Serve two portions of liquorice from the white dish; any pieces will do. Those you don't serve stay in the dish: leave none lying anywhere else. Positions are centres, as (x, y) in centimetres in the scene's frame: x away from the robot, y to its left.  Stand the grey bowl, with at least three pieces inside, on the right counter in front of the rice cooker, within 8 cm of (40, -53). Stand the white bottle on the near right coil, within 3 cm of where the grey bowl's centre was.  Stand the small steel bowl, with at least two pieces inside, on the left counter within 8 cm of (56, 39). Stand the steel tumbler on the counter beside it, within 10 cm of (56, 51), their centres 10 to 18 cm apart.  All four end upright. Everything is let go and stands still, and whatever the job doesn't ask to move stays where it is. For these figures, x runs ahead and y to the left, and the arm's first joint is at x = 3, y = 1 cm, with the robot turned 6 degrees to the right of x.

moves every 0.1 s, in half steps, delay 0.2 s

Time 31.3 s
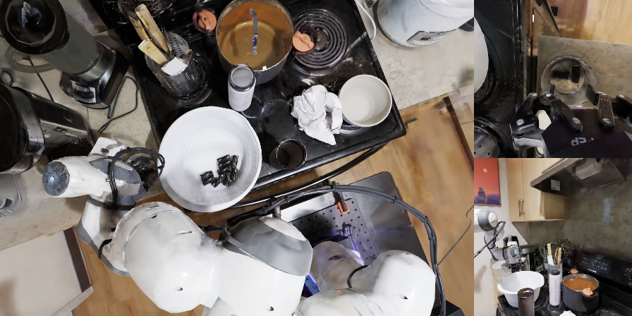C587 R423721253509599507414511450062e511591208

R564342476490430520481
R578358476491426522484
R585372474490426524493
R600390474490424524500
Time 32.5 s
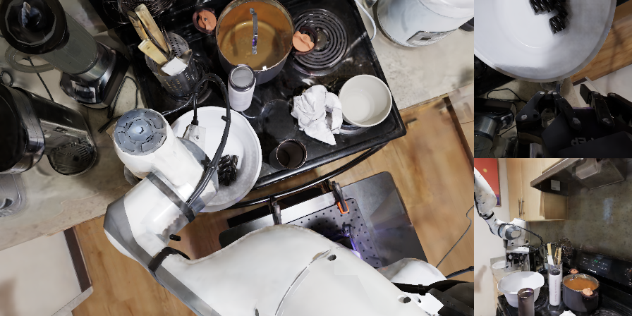C587 R459681250477595480511482402043e553558200

R591610490500446519500
R562594490502462513500
R541580490501474509500
R523552492503484505500
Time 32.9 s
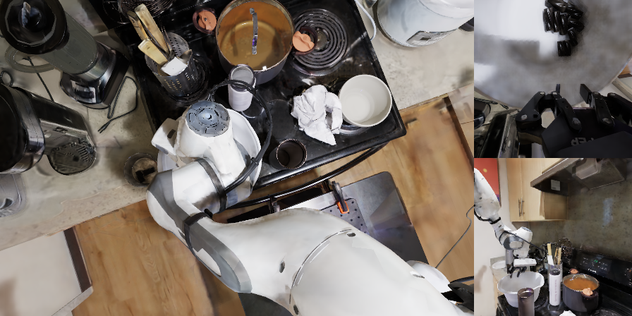C587 R471694248475593473535483408043e554558202

R511530497503492503500
R506514502504496501500
R503506503
R503506503
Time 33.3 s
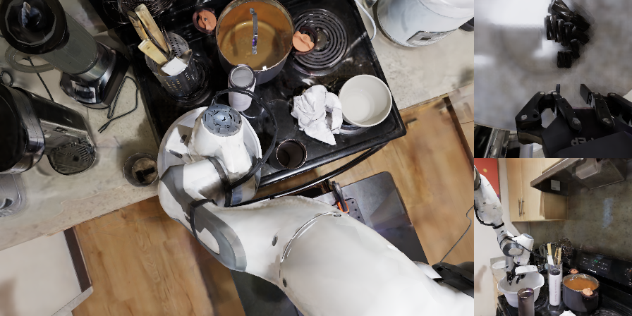C587 R474700247475592471541483410043e552560205

R503506503
R504506501
R504504499
R502504499
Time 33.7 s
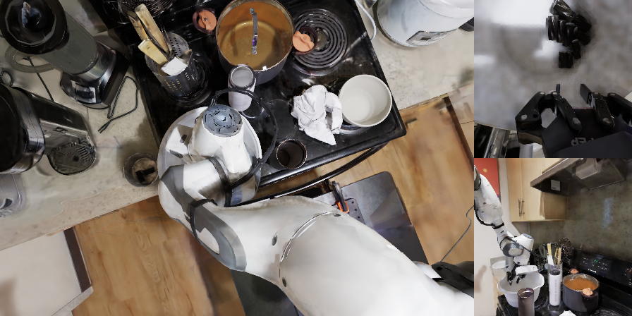C587 R474700247475593472541484410043e552560205

hold
hold
hold
hold
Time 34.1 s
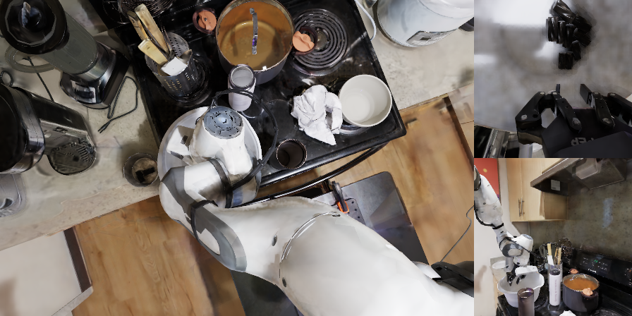C587 R474701247475593472542484410043e552560205

R500530500496500499509
R499560502490498497509
R502578501490498497500
R500584500492500498493
R495570503494500500493
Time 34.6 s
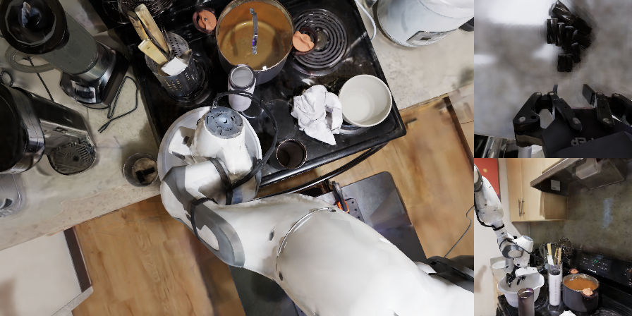C587 R476706246476592470542482411052e550561208

R491556501496500501495
R489538503
R488526505
R491518503
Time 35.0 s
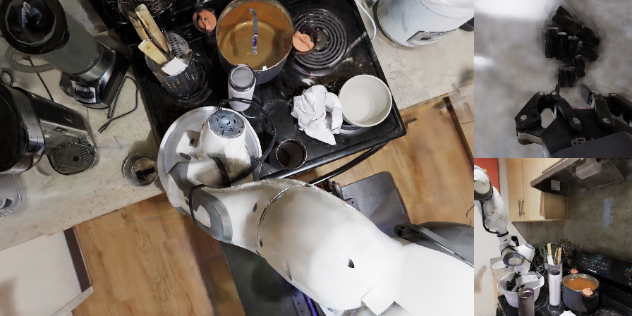C587 R477716245478592468542479412044e546565213

R493514502
R493508502
R493506502
R493502504
